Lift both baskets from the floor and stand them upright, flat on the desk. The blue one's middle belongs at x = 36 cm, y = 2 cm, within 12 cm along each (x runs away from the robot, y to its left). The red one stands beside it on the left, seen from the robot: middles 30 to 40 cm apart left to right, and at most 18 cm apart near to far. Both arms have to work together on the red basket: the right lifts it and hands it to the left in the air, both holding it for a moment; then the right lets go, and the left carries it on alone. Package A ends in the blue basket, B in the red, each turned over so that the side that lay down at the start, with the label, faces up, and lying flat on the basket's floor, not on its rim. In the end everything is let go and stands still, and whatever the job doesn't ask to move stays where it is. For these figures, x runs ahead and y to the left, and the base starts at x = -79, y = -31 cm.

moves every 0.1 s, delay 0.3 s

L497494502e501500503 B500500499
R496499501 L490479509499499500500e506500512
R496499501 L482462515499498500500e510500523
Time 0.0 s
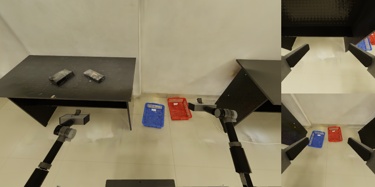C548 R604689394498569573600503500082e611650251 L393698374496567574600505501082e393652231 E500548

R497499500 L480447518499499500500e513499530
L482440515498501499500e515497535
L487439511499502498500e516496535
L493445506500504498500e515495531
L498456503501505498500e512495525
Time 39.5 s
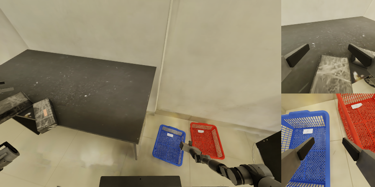C549 R605787351513578561593512465058e597646268 L330610363544548576586501450081e354631269 E500548

R499504500e502503502
R500502499
hold
hold
hold
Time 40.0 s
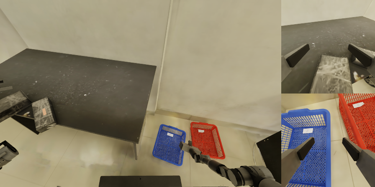C549 R605787349513579560593512464058e597646267 L330608363544548576586501449081e353630270 E500548

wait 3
R500507500
R499513501
R499515501
R499514501
R499513501 L500498501
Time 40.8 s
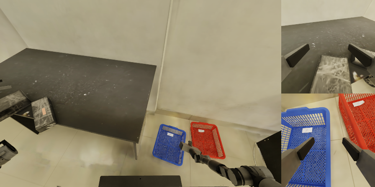C549 R605789349513579560593512465058e597647268 L330607363544548576586500449081e352630270 E500548

R499512501 L500496500
R499511500 L500495500
R499510500 L500495500
R499509501 L500495500
R499508501 L500496500
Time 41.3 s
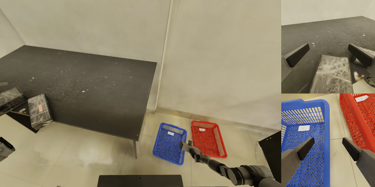C548 R605788352513579560593511466058e598647270 L330601363543548577587501450081e351627272 E500548

R499507500 L500496500
R499507500 L500496500
R500506500 L500496500
R499506500 L500497500
R499505501 L500497500
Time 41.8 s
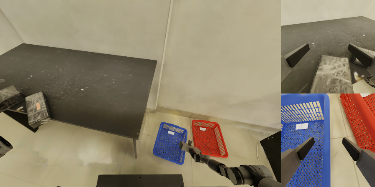C548 R607787351513579561593511466058e601646269 L332596360543548577587501451081e352625271 E500548

R500505500 L500498500
R500505500 L500498500
R499505500 L500498500
R499505500 L500498500
R500505500
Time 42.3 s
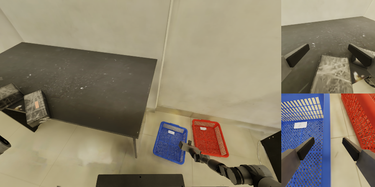C549 R603787347514579560593511464058e595646265 L328593360544548576586501449081e346623272 E500548

R500505501
R499505501
R499504500
R499504500
R499503501500500500460
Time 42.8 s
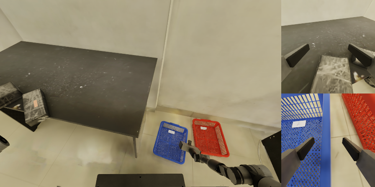C548 R603789352512579561593511466058e596647270 L328592361543548577587501451081e346623273 E500548

R500502500500500500460
R500500500500500500468e502502496
R500500500500500500478
R500501499500500501486
R500501499500500500486
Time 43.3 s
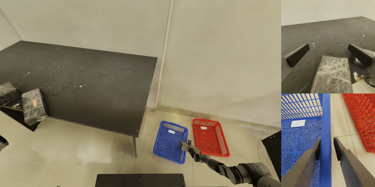C548 R602788353512578561594511467014e596647270 L328591361543548577587501451081e346622274 E500548

R501500500500500500486e500499504
hold
hold
hold
hold
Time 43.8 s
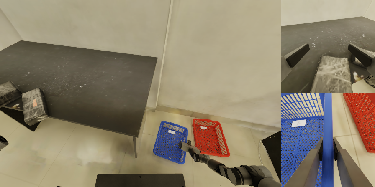C548 R602788353512579561593512466014e596647270 L328591361543548577587501451081e345622274 E500548

hold
R500500502e499499503
R500498504e500501499
R499496508e502505490
R500494510500500501490e502507484
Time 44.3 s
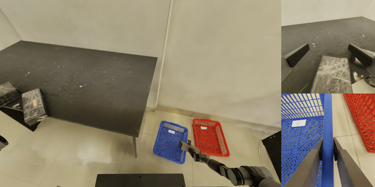C548 R602788352512579561593512466014e597648268 L328591361543548577587501451081e345622274 E500548

R498489513501497500490e505508479
R500485513501498500490e507508476
R500482511500498500490e507508473
R500477510500498501490e507508471
R501473508501499501490e510508469
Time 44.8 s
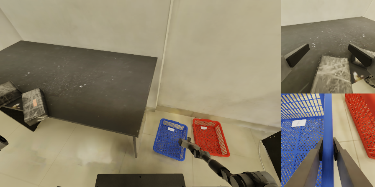C548 R601783359510579561594512469014e599650261 L328591361543548577587501451081e345622274 E500548

R501470505501497498490e510506470
R499468502500497499490e508505471
R499469500500498499490e506504474
R500471499e505503477
R500474498500499499490e505502481
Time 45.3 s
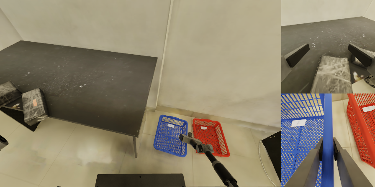C548 R600768362507579561596513473014e602654247 L328591361543548577587501451081e345622274 E500548

R500481497e504501485
R502489498501499499490e502501491
R503496500e501501496
R503500500
R503500500
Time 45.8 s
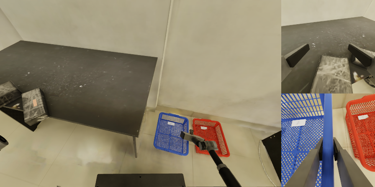C548 R598756361506579561596511476014e604655237 L328591361543548577587501451082e345622274 E500548

R503500500
R503500501
hold
hold
hold
hold
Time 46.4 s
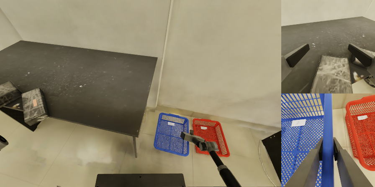C548 R599756361506579561596511476014e605655237 L328591361543548577587501451082e345622274 E500548

R500498502e501500501
R501490508e502500503
R504480516e502500506
R505470523500501500490e502499509
R506460528e503499512
R506450532501501501490e504499514
R507441532e505498516
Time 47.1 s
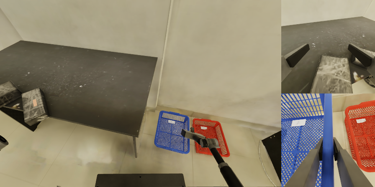C548 R600749366507580560596511475014e606654239 L328591361543548577587501451082e345622274 E500548

R508434531e505497517
R509428528e506497519
R508422524e506496520
R507420518e506495521
R507417512e506495521
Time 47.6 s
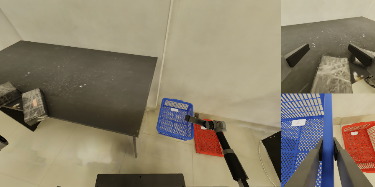C548 R604716382507580560596512474014e608653248 L328591361543548577587501451082e345622274 E500548

R507417505e507494520
R506420498e507494520
R505423491502499499490e506494518
R505428485e506493517
R504436481502499499490e506493517
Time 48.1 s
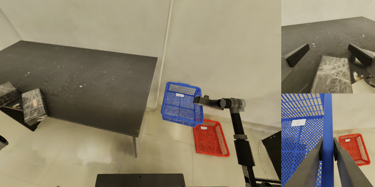C548 R607672385507579560596512474014e611650259 L328591361543548577587501451082e345622274 E500548

R503443478e506493516
R502451477501500498490e505493515
R502459477e504494514
R501467479501499498490e504495511
R501475483e503496509
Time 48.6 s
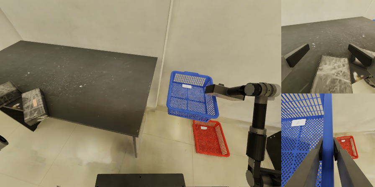C548 R608639374507578562596510476014e614646268 L328591361543548577587501451082e345622274 E500548

R501483487e502497507
R501490493e501498504
R501496498e501499502
hold
hold
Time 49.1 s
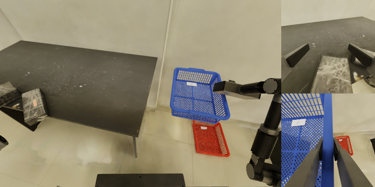C548 R609627365508578562597509476014e615644272 L328591361543548577587501451082e345622274 E500548

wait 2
R498498504e497499505
R494489516500500501490e486493520
R486477530501499503490e472485537
R475464541501498505490e461474550
R464452546501497505490e452462559
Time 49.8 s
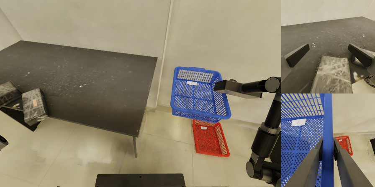C548 R608625368508578562597509476014e611640279 L328591361543548577587501451082e345622274 E500548

R453441546501494504490e446451559
R444435541500491503490e444442555
R438431533500489501490e445437546
R438432523500489499490e450437534
R444439513501490498490e457444523
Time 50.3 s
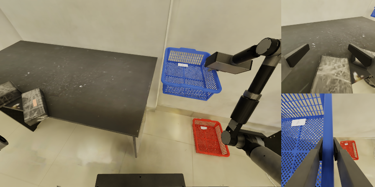C548 R588599391498578562598515484014e588621303 L328591361543548577587501451082e345622274 E500548

R456452506501492498490e467457513
R473471502500495498490e481474507
R489489500e493491502
R497499500
hold
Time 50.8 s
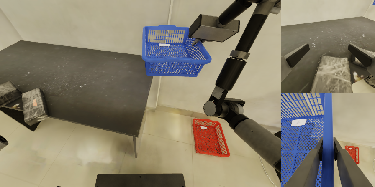C548 R563572397490579561599512500014e568596316 L328591361543548577587501451082e345622274 E500548

hold
hold
R500494500
R500488500
R501485500
R500485500
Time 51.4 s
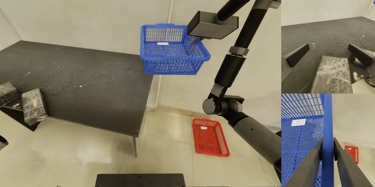C548 R563571397491579560599511500014e567593317 L328591361543548577587501451082e346621273 E500548

R500485500
R500490500e504493501
R500490500e507492502 L500503499
R501487500 L500504500
R502485500 L501503500
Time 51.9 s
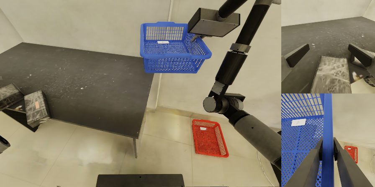C549 R564567392492579561599512498014e567589313 L329592360545548575586501449082e346621272 E500548

R500485500 L500504500
R500485500 L500505500
R500490500e502492500 L500505499
R500496500e502498500 L500505499
L500506500
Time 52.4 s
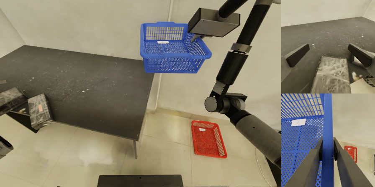C548 R565567398491579561599512499014e570591318 L330598363544548576586501450082e351625272 E500548

L500505500
Re507501502 L500504500
Re509502502 L500502500
Re509502502
Re509502502
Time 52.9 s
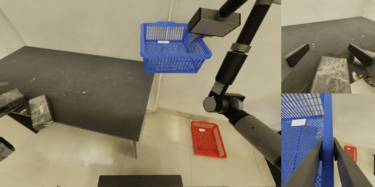C548 R569569400491579561599512499014e573591320 L335602365544548576586501449082e356627274 E500548

Re509502502
Re510502503
R495501501e498501499
R482506505500501500490e495502497
R466512508499503500490e492505495
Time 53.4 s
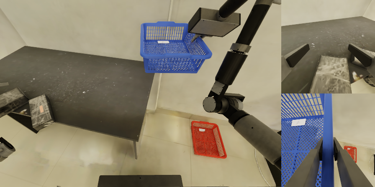C548 R570569400491579561599512499014e572591320 L335602365544548576586501449082e356628274 E500548

R451519509499504499490e490506494
R440526510499504498490e487509492
R434534508499504498490e486509491
R431540504500505499490e486510490
R433545500500506499490e486510489
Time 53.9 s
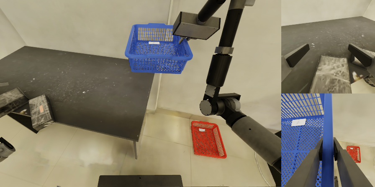C548 R549576404496579561599511492014e568594317 L335602365544548576586501449082e356628274 E500548

R438547497500505500490e487509490
R447545495500505500490e488508491
R459540495500505500490e490506492
R470530495501503500490e493505494
R483518496e496503496
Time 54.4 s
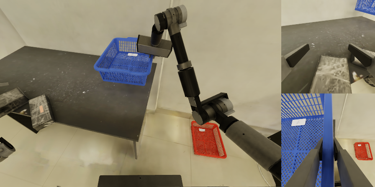C548 R515600405503579561597512481014e561599312 L335602365544548576586501449082e356628274 E500548

R494506498e498500499
hold
hold
hold
hold
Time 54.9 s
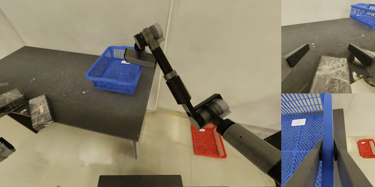C548 R507609403504579561597511478014e559601310 L335602365544548576586501449082e356628274 E500548

R500506500
R500512500
R500514500
R500514500
R500513500
R500509500
R501507500
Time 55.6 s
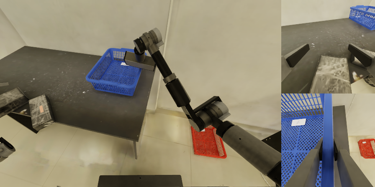C548 R506614403504579561597512479014e559604309 L335602365544548576586501449082e356628274 E500548

R501504500500501500540
R500501500500501500540
R500500500500500500524
hold
hold
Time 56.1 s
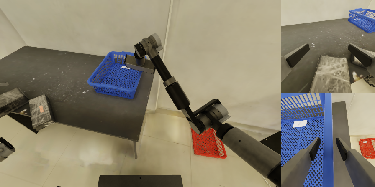C548 R506618403504579562597512477053e560606308 L335602365544548576586501449082e356628274 E500548

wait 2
R500494500
R500487500
R500485500e502489508
R499485500e502489508
R501485501
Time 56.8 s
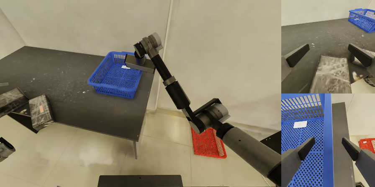C548 R506615403504579562597512477057e560604309 L335602365544548576586501449082e356628274 E500548

R500486500
R500486501
R500485501
R500485500
R500485500
